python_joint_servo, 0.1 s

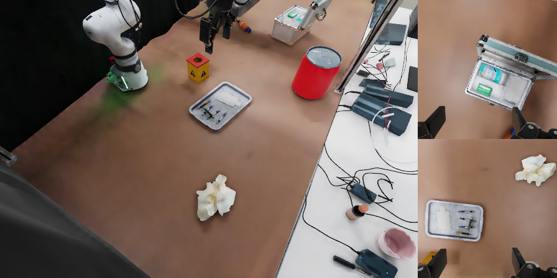R joints -9 0 2 -91 -1 90 -2, 546 -592 467, -3 -1 -100, -6 -100 2, 87. L joints 1 6 -11 -89 2 98 -18, 603 450 440, 5 2 -100, 15 -99 -1, 87. Camera 841 -1129 868, -29 48 -83, 86 52 0
right.servo_j([-0.154, 0.004, 0.038, -1.590, -0.017, 1.563, -0.043])
right.gripper.move(0.087)
left.servo_j([0.021, 0.108, -0.194, -1.552, 0.043, 1.707, -0.316])
left.gripper.move(0.087)

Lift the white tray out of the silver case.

right.servo_j([-0.131, -0.102, 0.063, -1.860, -0.009, 1.737, 0.031])
left.servo_j([-0.021, 0.093, -0.207, -1.726, 0.033, 1.855, -0.714])
